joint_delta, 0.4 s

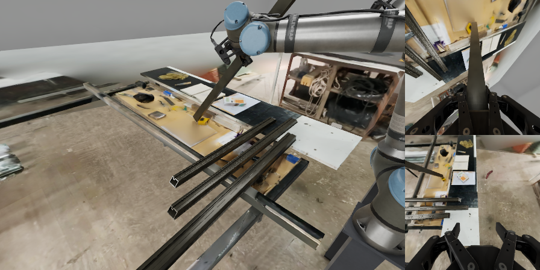R joints -73 -54 -110 -79 84 15, 368 -308 500, 48 2 -88, 1 -100 -1, 88. L joints -69 -102 -84 -75 39 -56, 691 152 467, 40 -67 -62, 82 -5 58, 45. Camera 125 914 711, 60 -56 -57, -68 -73 0

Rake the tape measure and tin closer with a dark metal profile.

L504515511459506508460
